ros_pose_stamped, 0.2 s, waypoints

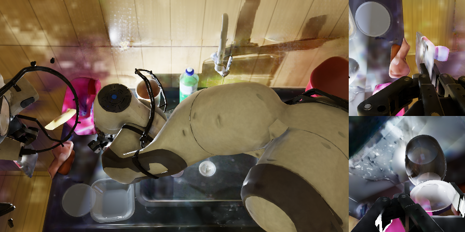R 433 246 111, 19 22 -96, -74 67 1, 56. L 345 439 254, 0 12 -99, 4 99 12, 10. Camera 4 42 987, 51 1 -86, 1 -100 0
right_pose: {position: {x: 0.4325, y: 0.2462, z: 0.1107}, orientation: {x: -0.403, y: 0.904, z: 0.062, w: 0.132}}
right_gripper: {position: 0.0564}
left_pose: {position: {x: 0.3449, y: 0.4388, z: 0.2538}, orientation: {x: -0.019, y: -0.998, z: -0.058, w: 0.001}}
left_gripper: {position: 0.0096}

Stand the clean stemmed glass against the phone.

right_pose: {position: {x: 0.4333, y: 0.2472, z: 0.0991}, orientation: {x: -0.405, y: 0.902, z: 0.061, w: 0.133}}
right_gripper: {position: 0.0158}
left_pose: {position: {x: 0.3449, y: 0.4389, z: 0.2537}, orientation: {x: -0.019, y: -0.998, z: -0.060, w: 0.000}}
left_gripper: {position: 0.0000}
